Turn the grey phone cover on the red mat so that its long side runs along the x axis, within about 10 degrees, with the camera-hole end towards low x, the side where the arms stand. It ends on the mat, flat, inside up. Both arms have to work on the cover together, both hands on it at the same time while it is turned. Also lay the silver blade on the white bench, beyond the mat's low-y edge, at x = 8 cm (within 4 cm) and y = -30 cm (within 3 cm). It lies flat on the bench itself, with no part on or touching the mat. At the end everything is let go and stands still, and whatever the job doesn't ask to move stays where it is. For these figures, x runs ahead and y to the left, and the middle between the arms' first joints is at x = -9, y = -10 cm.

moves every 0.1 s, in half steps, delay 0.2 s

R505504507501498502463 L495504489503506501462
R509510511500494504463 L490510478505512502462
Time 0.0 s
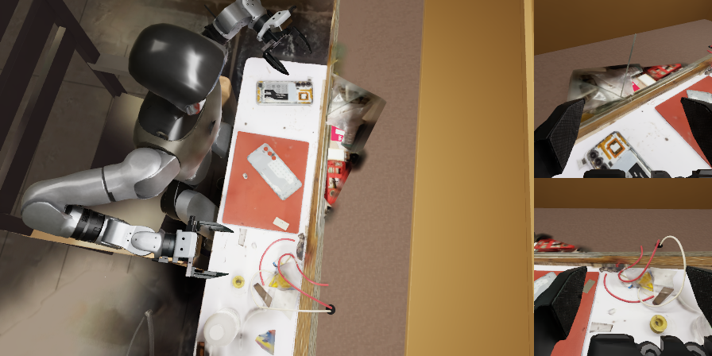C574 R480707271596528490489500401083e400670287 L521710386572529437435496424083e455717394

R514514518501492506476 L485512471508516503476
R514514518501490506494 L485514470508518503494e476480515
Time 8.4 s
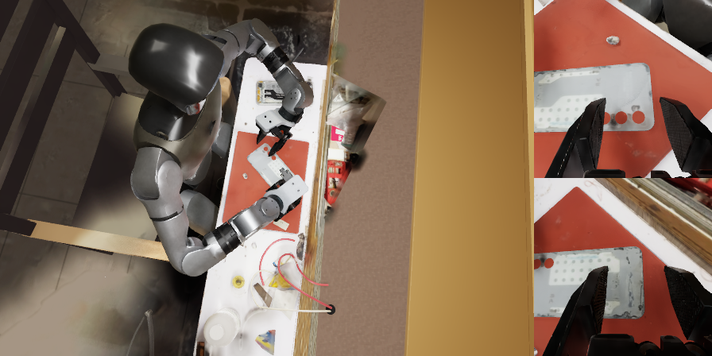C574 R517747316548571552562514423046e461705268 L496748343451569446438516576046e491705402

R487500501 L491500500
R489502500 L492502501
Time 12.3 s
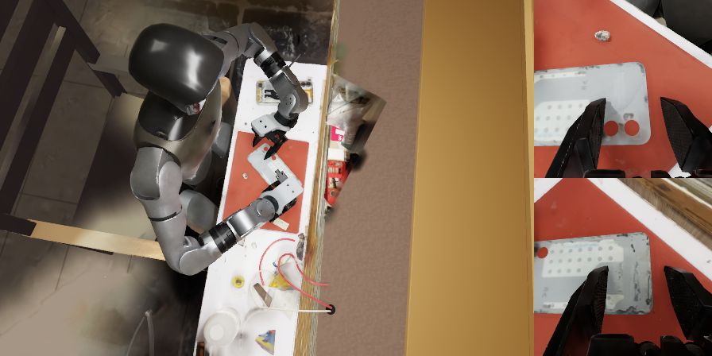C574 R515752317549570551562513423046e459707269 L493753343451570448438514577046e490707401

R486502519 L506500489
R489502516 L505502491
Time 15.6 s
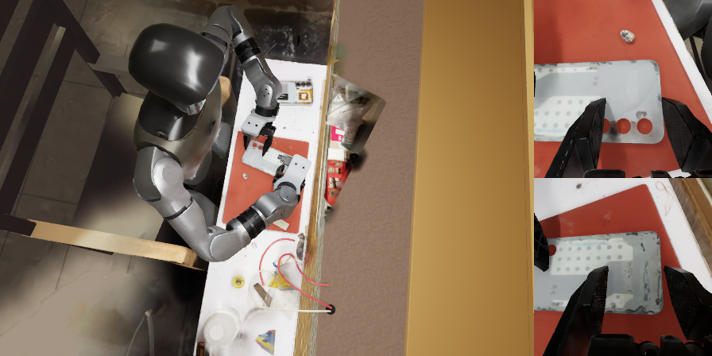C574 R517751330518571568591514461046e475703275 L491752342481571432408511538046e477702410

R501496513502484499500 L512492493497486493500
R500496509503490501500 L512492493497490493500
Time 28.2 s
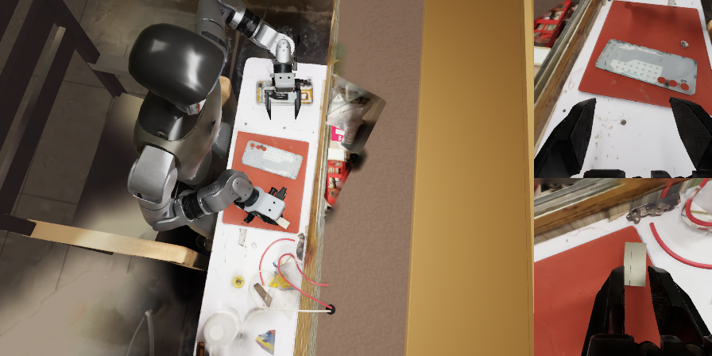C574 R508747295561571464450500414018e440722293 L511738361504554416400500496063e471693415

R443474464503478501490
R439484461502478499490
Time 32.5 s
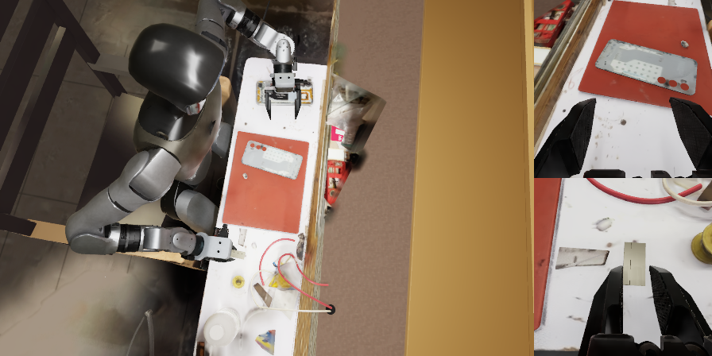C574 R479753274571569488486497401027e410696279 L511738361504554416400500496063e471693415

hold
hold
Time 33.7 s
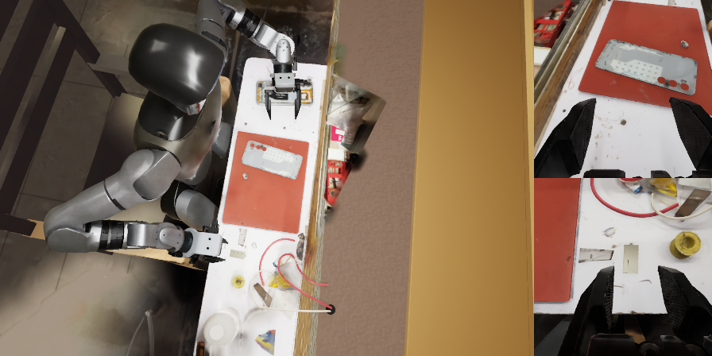C574 R474741275570570488485498401035e405683279 L511738361504554416400500496063e471693415

R504494500
R504494500
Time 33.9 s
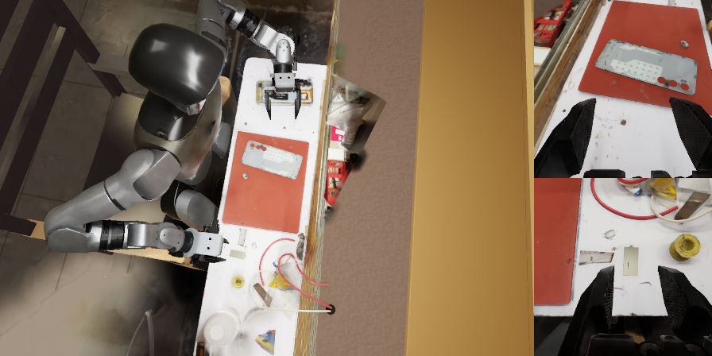C574 R475740275570570488485498401035e405683279 L511738361504554416400500496063e471693415

R504496500
hold
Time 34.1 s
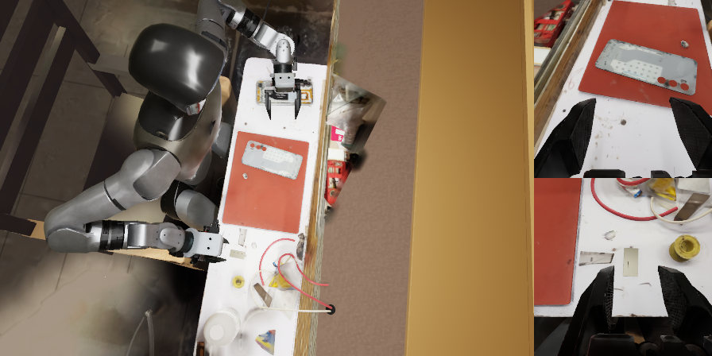C574 R475740275571570488485498401035e405683279 L511738361504554416400500496063e471693415

hold
hold
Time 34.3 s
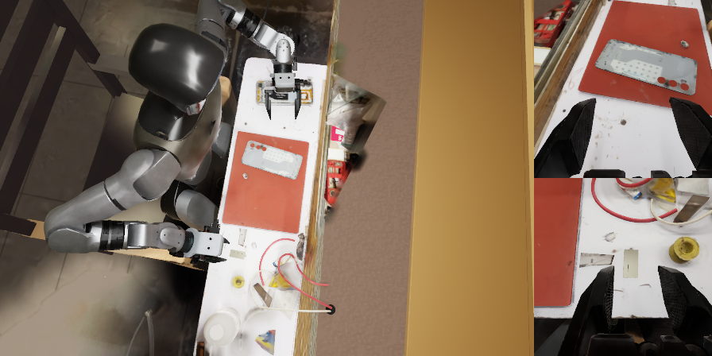C574 R475740275571570488485498401035e405683279 L511738361504554416400500496063e471693415

hold
hold
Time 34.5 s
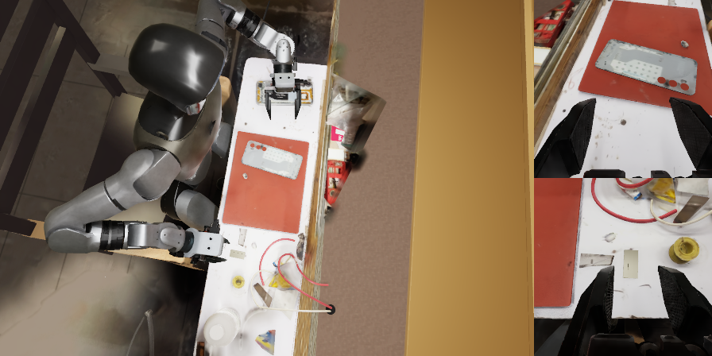C574 R475740275571569488485498401035e405683278 L511738361504554416400500496063e471693415

hold
hold
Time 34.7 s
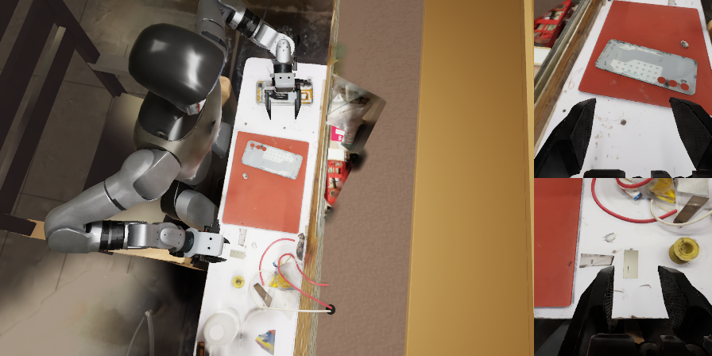C574 R475740275571569488485498401035e405683278 L511738361504554416400500496063e471693415

hold
hold
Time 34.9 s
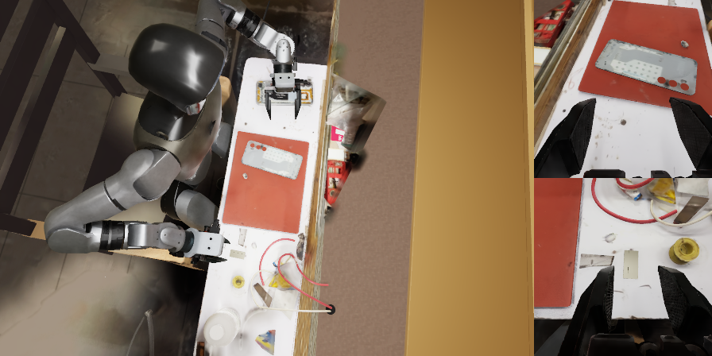C574 R475740275571569488485498401035e405683278 L511738361504554416400500496063e471693415

hold
hold
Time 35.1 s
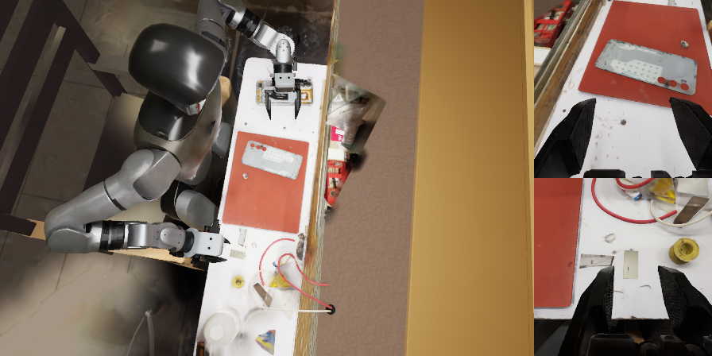C574 R475740275571569488485498401035e406683278 L511738361504554416400500496063e471693415

hold
hold
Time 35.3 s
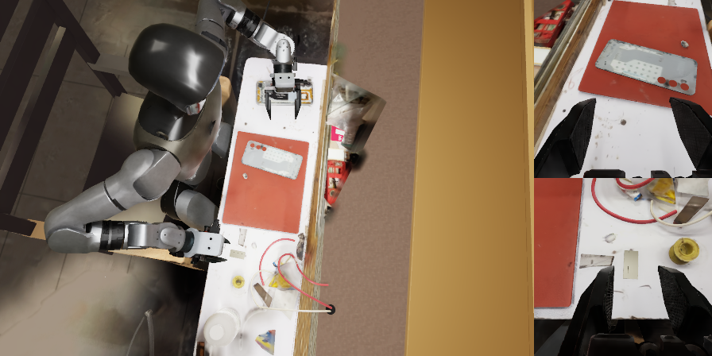C574 R475740275571569488485498401035e406683278 L511738361504554416400500496063e471693415

hold
hold
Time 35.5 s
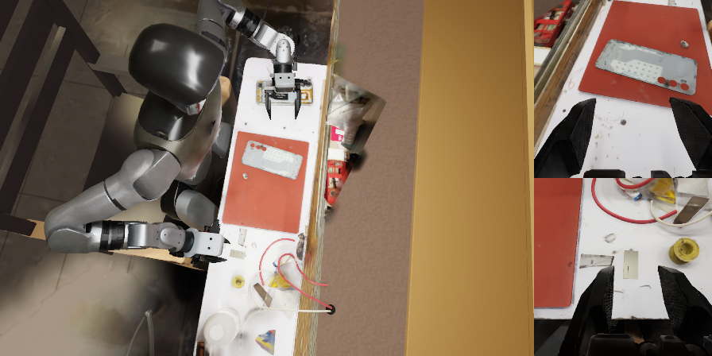C574 R475740275571569488485498401035e406683278 L511738361504554416400500496063e471693415

done
